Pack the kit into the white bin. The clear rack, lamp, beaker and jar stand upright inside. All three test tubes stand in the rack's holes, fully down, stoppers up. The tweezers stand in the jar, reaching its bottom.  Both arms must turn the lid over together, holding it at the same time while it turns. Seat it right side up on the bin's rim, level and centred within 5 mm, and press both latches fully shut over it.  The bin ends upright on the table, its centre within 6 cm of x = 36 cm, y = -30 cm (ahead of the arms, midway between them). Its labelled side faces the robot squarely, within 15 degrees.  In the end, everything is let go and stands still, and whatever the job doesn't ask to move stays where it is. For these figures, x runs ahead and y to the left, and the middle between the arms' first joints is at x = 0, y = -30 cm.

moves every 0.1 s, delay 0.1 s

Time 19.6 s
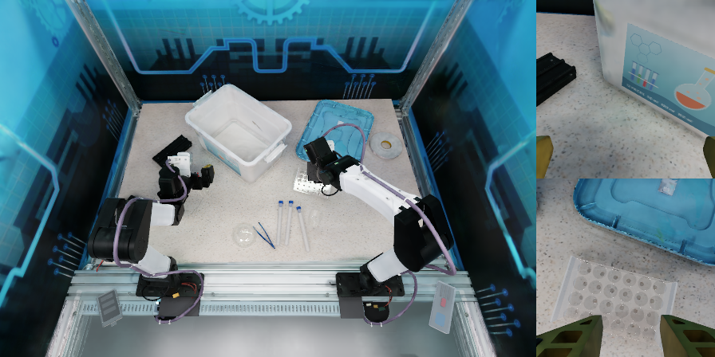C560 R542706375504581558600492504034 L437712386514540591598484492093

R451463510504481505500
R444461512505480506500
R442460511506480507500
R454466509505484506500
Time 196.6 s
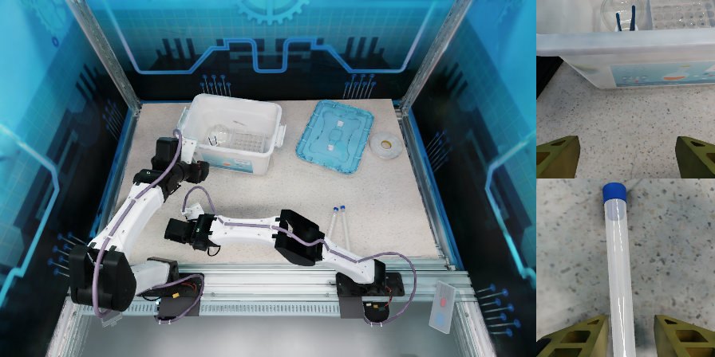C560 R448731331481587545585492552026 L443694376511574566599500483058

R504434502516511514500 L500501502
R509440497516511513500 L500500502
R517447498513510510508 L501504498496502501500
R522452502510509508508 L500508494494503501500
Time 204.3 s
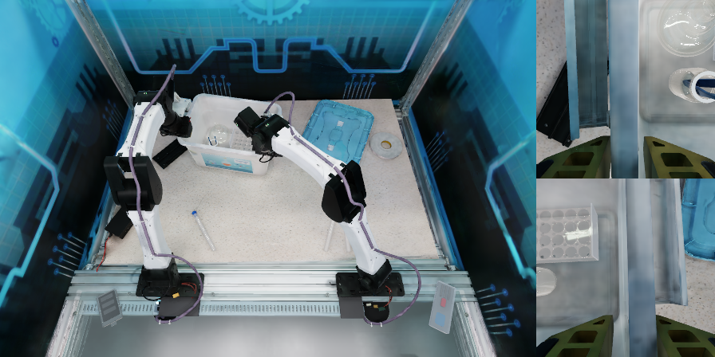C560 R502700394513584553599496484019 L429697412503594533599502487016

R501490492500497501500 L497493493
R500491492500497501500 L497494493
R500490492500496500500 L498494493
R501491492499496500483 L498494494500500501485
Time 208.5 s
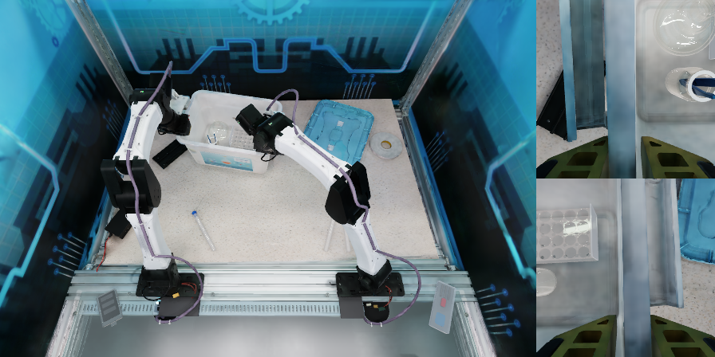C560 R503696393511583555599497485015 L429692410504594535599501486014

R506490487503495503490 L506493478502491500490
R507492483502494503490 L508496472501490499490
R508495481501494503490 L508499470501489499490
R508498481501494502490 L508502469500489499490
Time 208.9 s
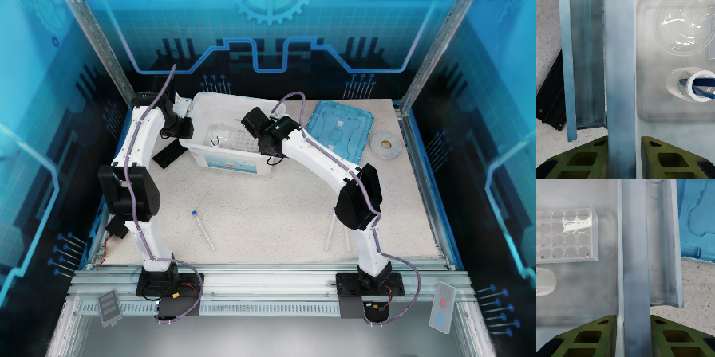C560 R508693388510582556599497487015 L433690404504593536599500488014

R507501480500494502490 L508503468499489500490
R507503479500494503490 L507503467499489500490
R507504478499494503490 L506504466498488501490
R506505478499493502490 L505506464498488501490
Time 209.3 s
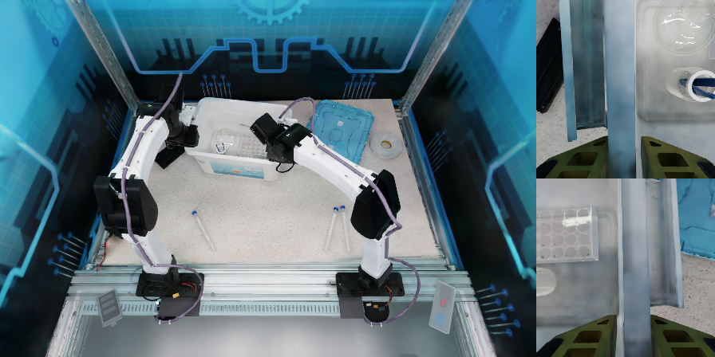C560 R514692382509582557599496489015 L439690396504593537600500491014

R506506478498493502490 L504506463497487501490
R505508477498493502490 L503508462497487501490
R506509476497493502490 L503509462496487501490
R506511476497493502490 L502510461495486501490
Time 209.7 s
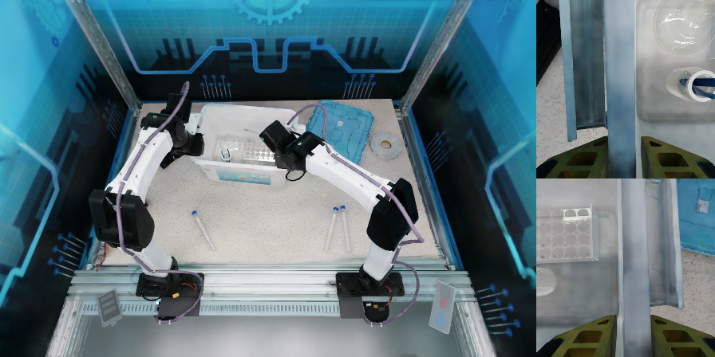C560 R519691376508581558600495492015 L444689387503593538600499494014

R506512476496493502490 L502510460495487502490
R506513476496493502490 L502511459495488502490
R506514475495493502490 L501512458494488502490
R506515475495493502490 L501513458494488502490
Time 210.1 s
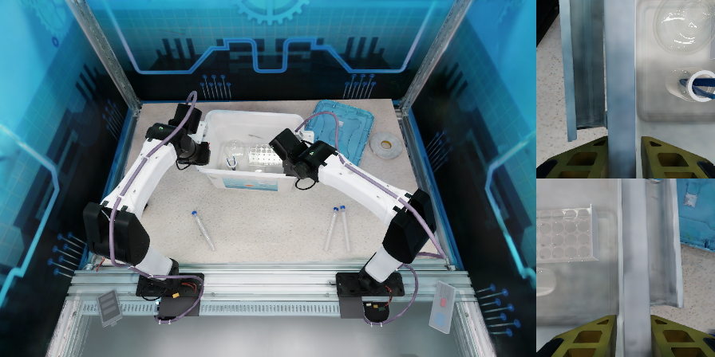C560 R525690369507580559600495495015 L449688379503592539600499496014

R505516475495493501490 L500513458493488502490
R503516476494493501490 L498514458493488502490
R499517481494493501490 L493514465493488503490
R497518483494493501490 L492514466492488503490
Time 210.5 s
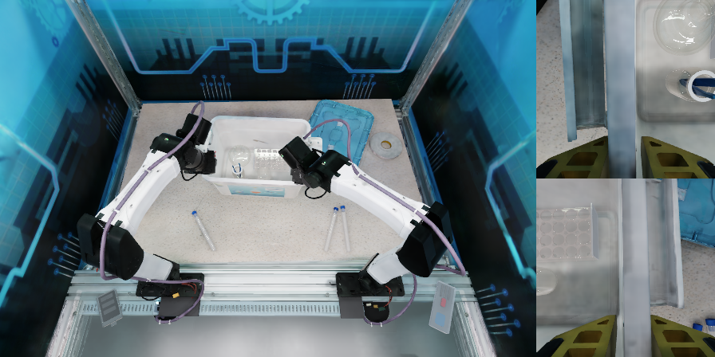C560 R530689364506580560600495497015 L454688372502592540600498498014

R497519483493494501490 L491515467491488503490
R497520483493494501490 L490516467491488503490
R494520486493494501490 L487516470491488503490
R493521486492494501490 L487517471491489503490
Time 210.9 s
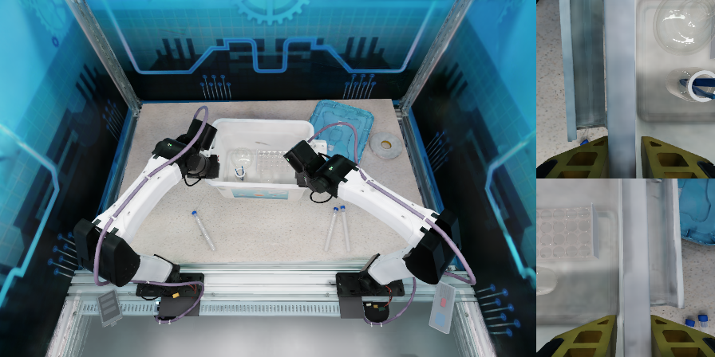C560 R532689361505579561600495498015 L457687368502591541600498499014

R493521487492494501490 L487517471491490503490
R494521486492495501490 L489517470491490503490
R493521486492495501490 L488517472490491503490
R493521487492495502490 L489516473491493503490
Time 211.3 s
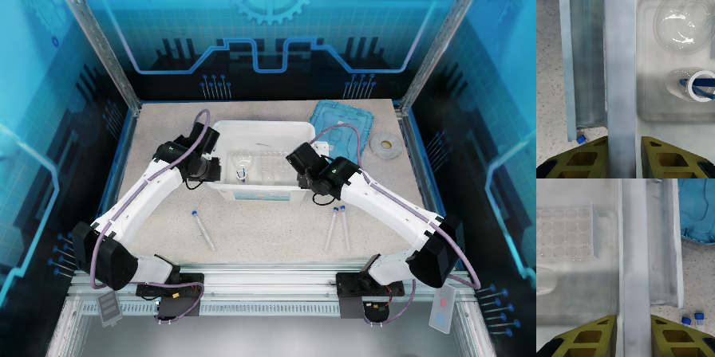C560 R534689360505579561600495499015 L458687366502591541600498501014

R492521487492495502490 L489516474491495503490
R491521488492495502490 L489516475491495503490
R490521489492496502490 L487516476491494503490
R490521490492496502490 L487517476490495503490
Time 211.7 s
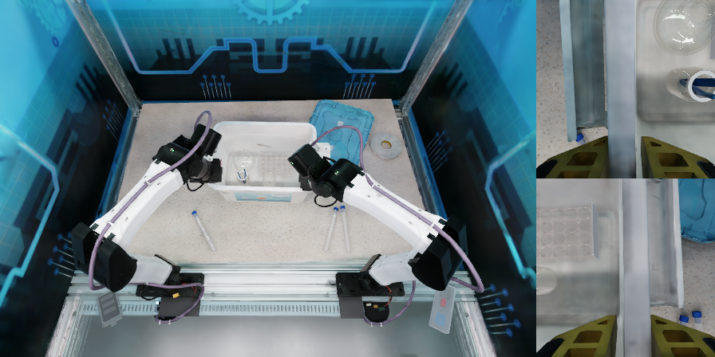C560 R534688359504579561600495500015 L458687365502591542600498501014

R490521490492496502490 L487517477490495503490
R490520491492496502490 L487516477491494503490
R491517491493496501490 L489515478491495503490
R493513493494496501490 L490512481492495502490
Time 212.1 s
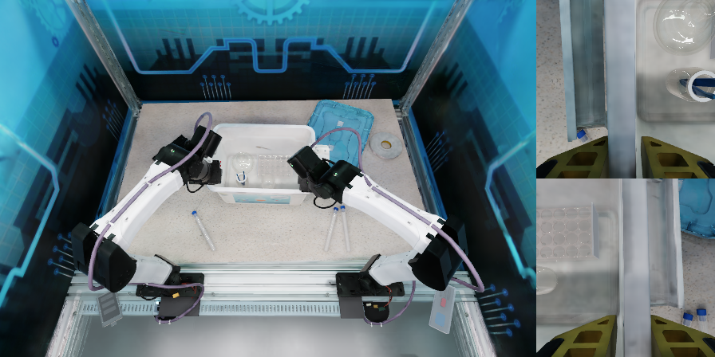C560 R534691358503580560600496501015 L458689364500592540600499501014

R494509496496497500490 L491509486494496502490
R496506498497498500490 L493506490495497501490
R497503500 L495505493496498501490
R499502501 L497504497497498501490
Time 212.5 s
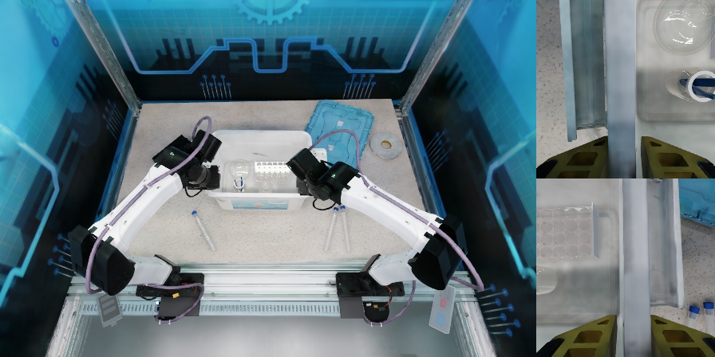C560 R532693356500583556600497503015 L456690360498593536600500504014

L498503499
R501499502 L499502500
R502498503
R502498503
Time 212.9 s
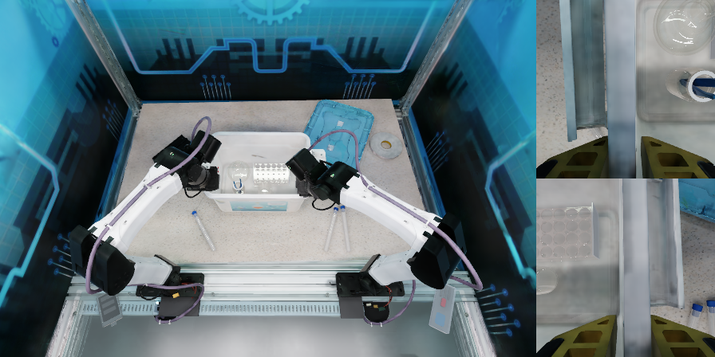C560 R532694356500584555600498504015 L455691360497594534600501505015

R502498503
R502498503
R502498502
R502498502
R502500502 L500503501
R502502502 L500506501
R502505502 L500508501
R502507502 L500510501
R502509502 L501511501
R502509502501501499490 L501511501
R502508502 L500510501499501500490
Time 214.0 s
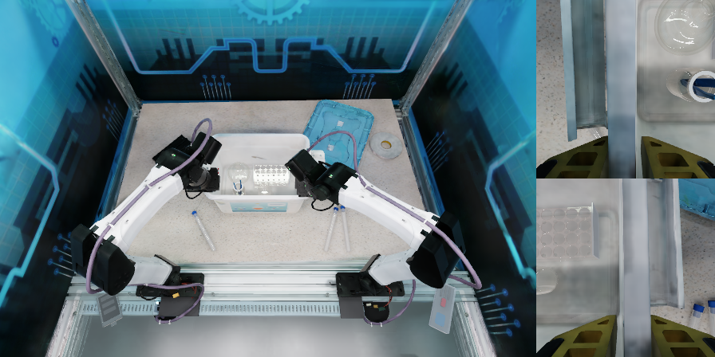C560 R532696356500584554600497504015 L455693360497594533600501506015

R502507502500501500490 L500508501
R502506502500501500520 L500505502499501500520
R502505501500501500520 L501505501499501500520
R503504501500502501517 L502504501499501500517
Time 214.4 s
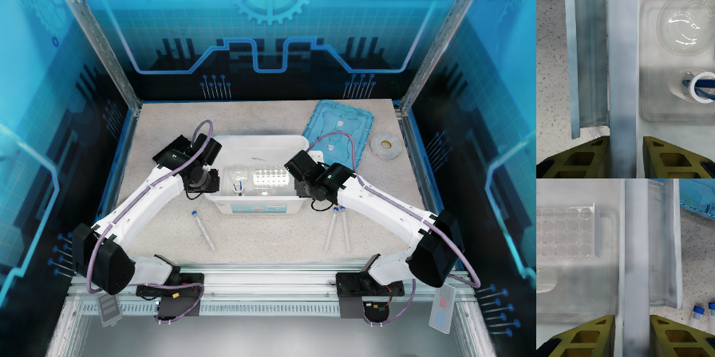C560 R531697356500584554599494509025 L454695361494594534600504507025

R504504502500509504500 L512504495497503495500
R505504502500512506500 L514504493496503493500
R505504502500513507500 L514505492496503493500
R505504502500513507500 L514505492495503493500
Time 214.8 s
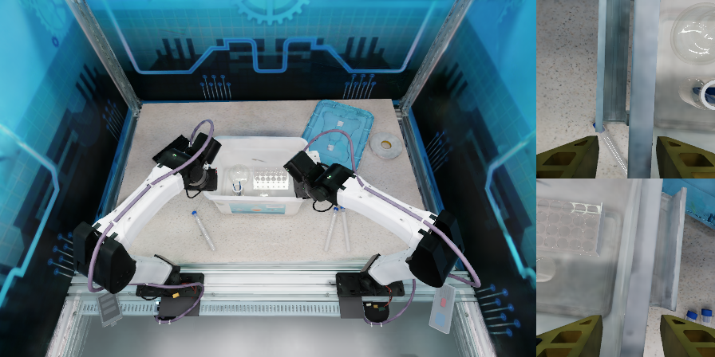C560 R531697356499584554598490516034 L452694362490593536599508508034

R504504502500513507500 L514505492496503493500
R503503502500512507500 L513504492496503493500
R502501502501511507500 L512504493496502493500
R502500502501509506500 L511502495497502494500
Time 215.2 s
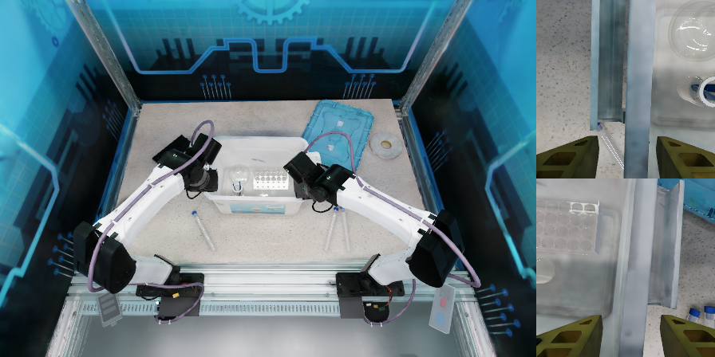C560 R531698356500584554599492512034 L453695361492593535600506507034

R502500501501507504500 L508500496498501495500
R501498501501505503500 L505500498499501497500
R501498501501503502500 L502499499
R501498501
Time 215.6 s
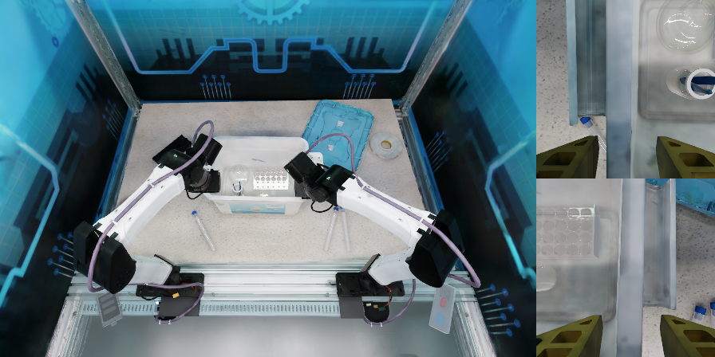C560 R531698356500584554600496506034 L455696360496594533600502505034

hold
hold
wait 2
R507488490494498496500 L493482489495499502500
R513475481489497492500 L488466478490498504500
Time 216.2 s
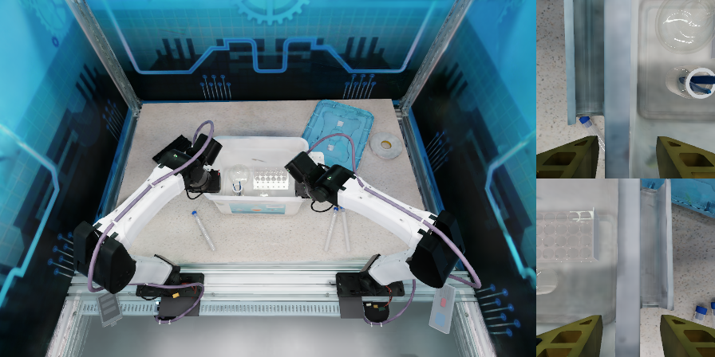C560 R532698356500584555600497504034 L455696360496594533600502505034

R510460479486494495500 L494442482493497499500
R504453481484492499500 L501431489498495494500
R504472481481490500500 L502440490499495491500
R504492481479489500500 L500452489499494490500
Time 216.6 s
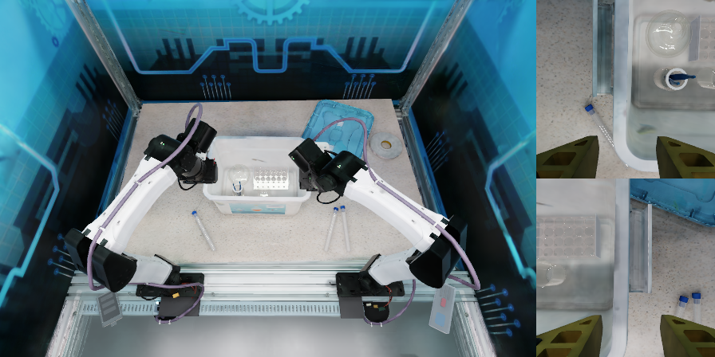C560 R534683355499586551600498506034 L455677359500594535600497507034

R503507480477488499500 L499460490499494490500
R498509483480490500500 L498472492498495492500
R504510486480489502492 L493472490500494488492
R512513487478489502492 L488472487501492483492
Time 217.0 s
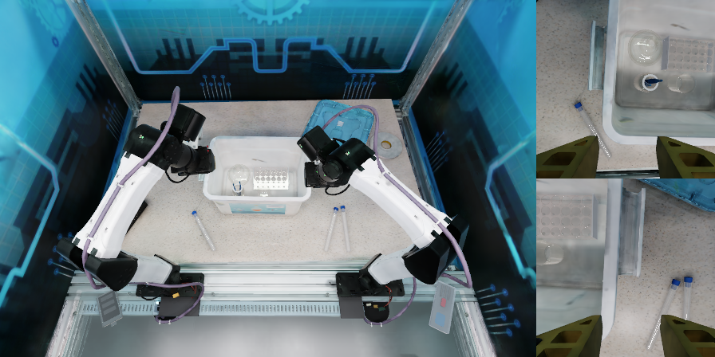C560 R537682353497592539599499511033 L456663358509592538598486511032

R522520490477490501495 L479477482502490482500
R524526489477490501500 L475479478503490482500
R520526489480490501500 L477487477502492486500
R519534488480492501500 L479510481496493491500
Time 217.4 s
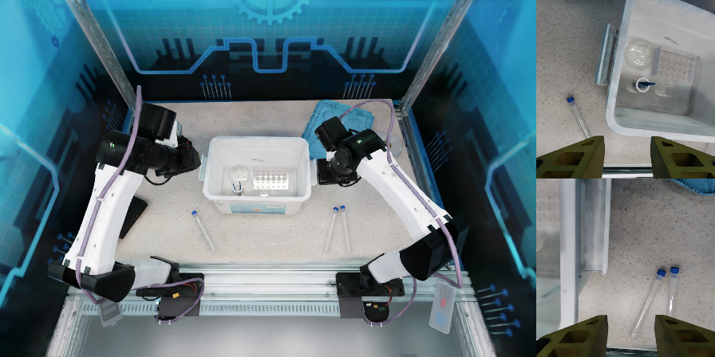C560 R546686355497596526599500512027 L447657355518588543593470523027

R518539488480494501500 L481527486491493496500
R519543491480496501500 L479537489489493498500
R510532493485495502500 L486524493494496499500
R506531494486497503500 L490523496494497501500
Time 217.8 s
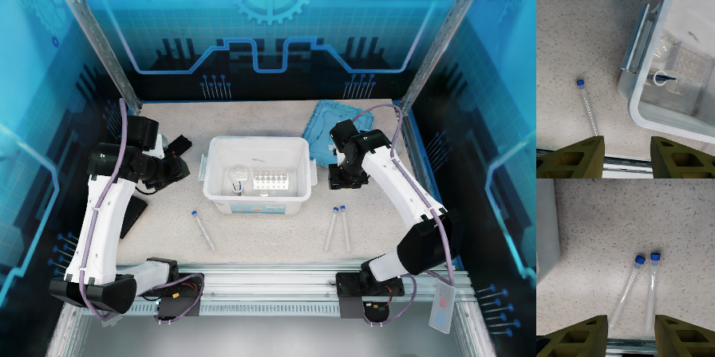C560 R556696354500599512599499511027 L439667351518592535588469537026

R504532493486498503500 L493526499493498502500
R508539493484501502500 L491535500490497503500
R506535491484501502500 L490541503487496503500
R502528491487501502500 L491543506486496503500
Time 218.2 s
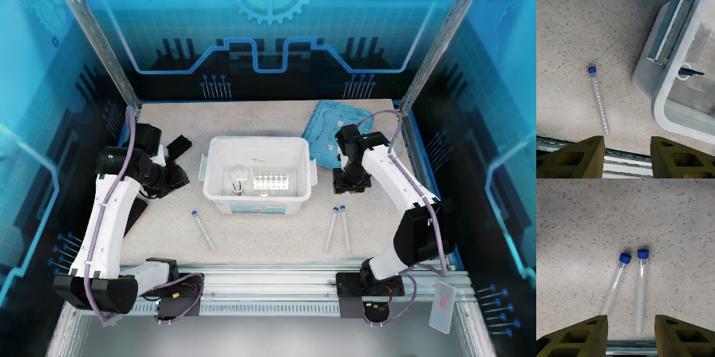C560 R561705354502600502600497508027 L437677349516595525587474542026

R499520491489500503500 L493542508486497503500
R498518491489500503500 L494542505486497503500
R498518490488500503500 L494542503485497503500
R497518489488499503500 L493544501484497503500
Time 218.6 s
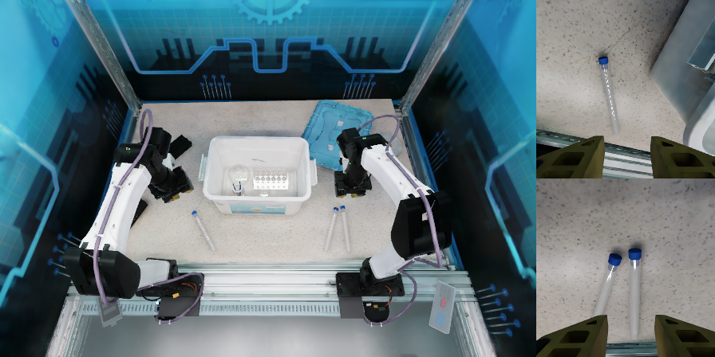C560 R563710354504600497600496506027 L436691351514599509586483547026

R497519488488499504500 L493546500483497503500
R498520489488498504500 L493546499484497503500
R497518490489498504500 L494534498488498503500
R496519490489498505500 L494527499491498503500
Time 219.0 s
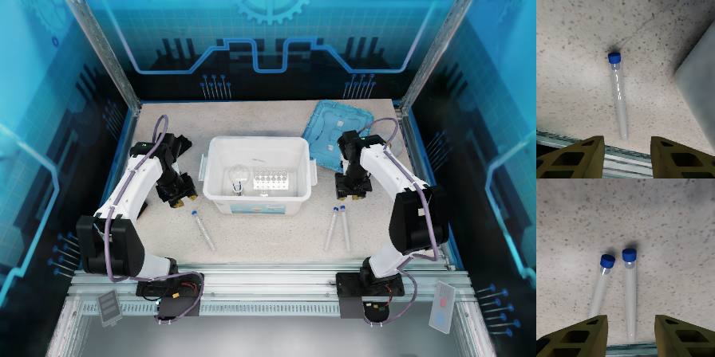C560 R565714354505600492600496505027 L436706352513599493586492551026

R496520491489497505500 L494522500493498503500
R497522489488498505500 L494523499493498503500
R497523488487498505500 L494523498492498503500
R495517487488499505500 L494521498493498503500
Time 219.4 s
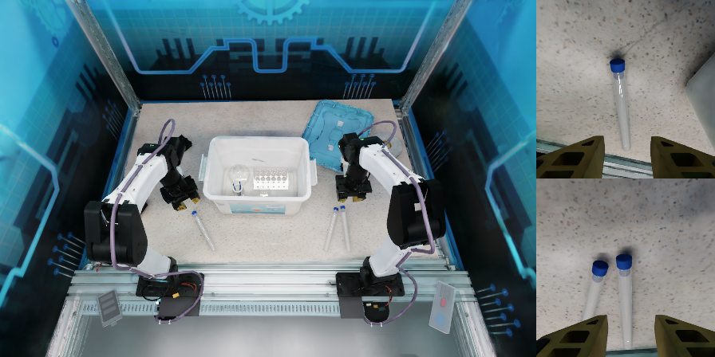C560 R566718354505599488600496505027 L436713353513598487586495551026

R494511487489499505500 L494519498494499503500
R492507487490499505500 L494516497495499503500
R492506487491499505500 L494513494494499503500
R492506487491499505500 L493511491493499503500
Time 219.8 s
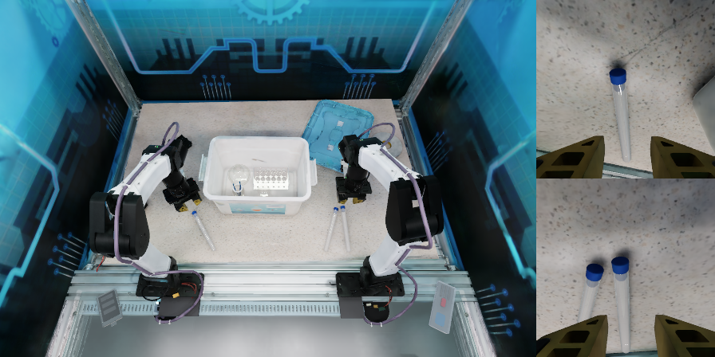C560 R567720354505599486600495505027 L436718353513598485585497552026

R492506487491499505500 L493511489492499503500
R492506487491499505500 L493511487491499503500
R494505487491499504500 L493510487492499503500
R496502489493499503500 L493508488493499503500
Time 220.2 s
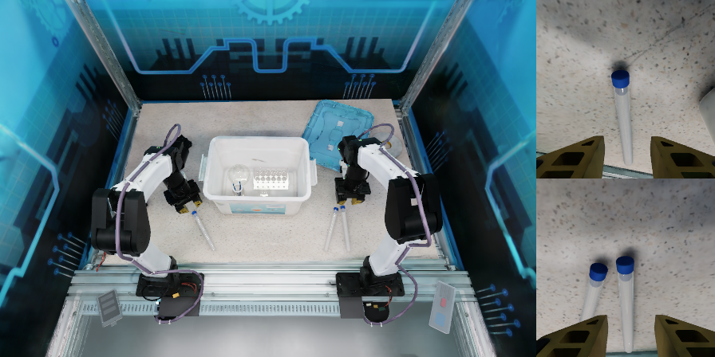C560 R566722353503599483600498506027 L436721353512598482585499552026

R498499490495500502500 L493505490494499503500
R499498493497500501500 L494504491495499503500
R500499495 L494504492495499503500
R501499498 L494504492495499503500
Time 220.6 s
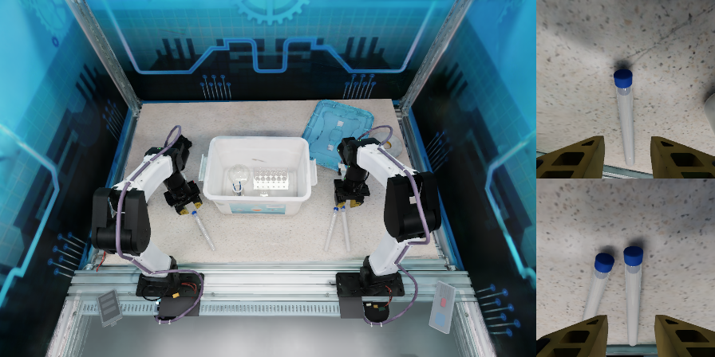C560 R565722351500598479600501506027 L436722352512597481585499552026

L494503491495499503500
L494503491495499502500
L495502492495500501500
L497500493496500501500
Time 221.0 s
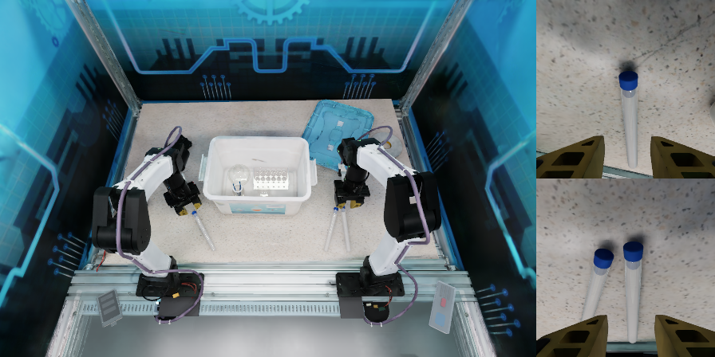C560 R565722351500597478600501506027 L435723352511597480585501553026

L499499494497500500500
L500498496
L500498497
L500499499
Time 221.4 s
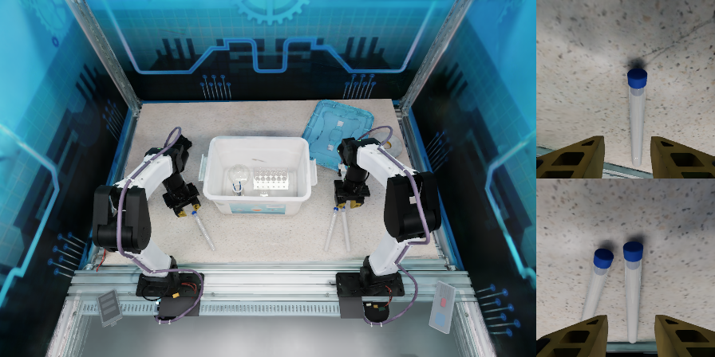C560 R565722351500597478600501506027 L434723350510597477585504553026

L501499500
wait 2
L507506508505501493500
L512514515509501486500
L515522517510501482500
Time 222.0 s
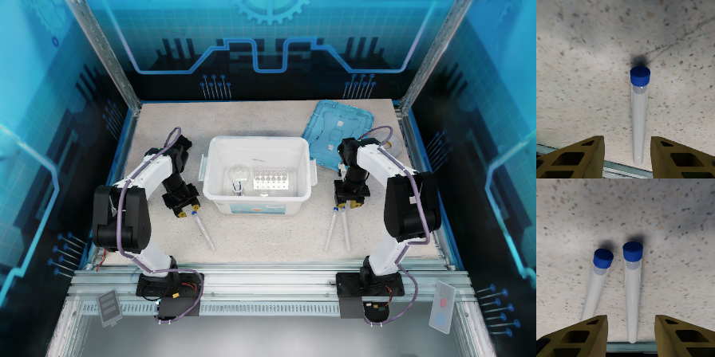C560 R565722351500597478600501506027 L434724350511597477584503554026

L517526521512503479500
L513526515506503484500
L508525509501502489500
L505519506499502493500
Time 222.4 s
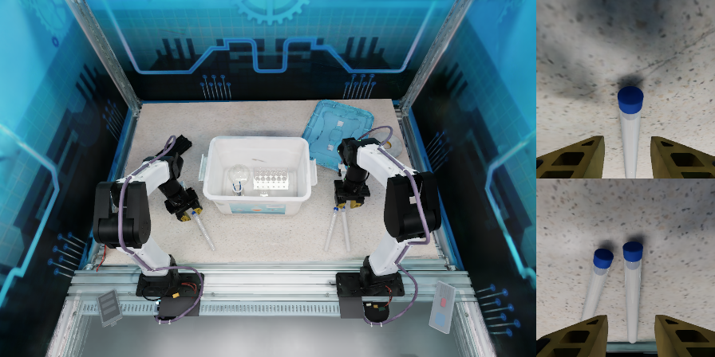C560 R565722351500597478600501506027 L435731350524594478583491555026

L503514504498501495500
L503509504500501496500
L504506505501500497500
L504503506502501497500
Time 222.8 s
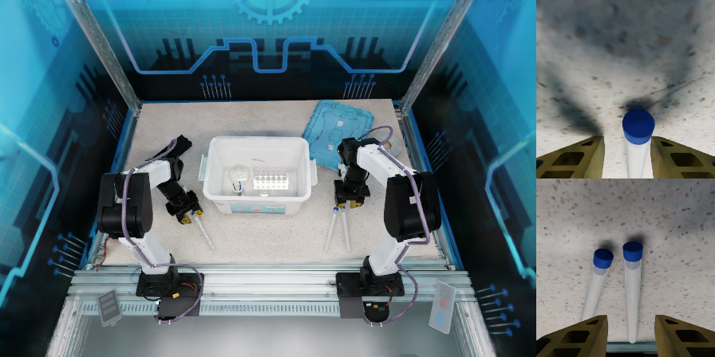C560 R565722351500597478600501506027 L435736349526593473583493555026

L504503506502501497500
L504503506502501497500
L504502507503501497500
L504502507503501497495
